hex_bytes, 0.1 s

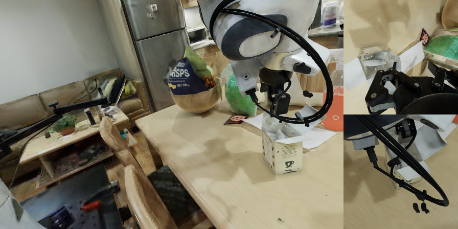R 227 260 541, 6 87 50, 8 -50 86, 88. Camera 416, -9 39 92, 97 23 0

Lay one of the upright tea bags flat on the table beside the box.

80B7C97718938078AB74F
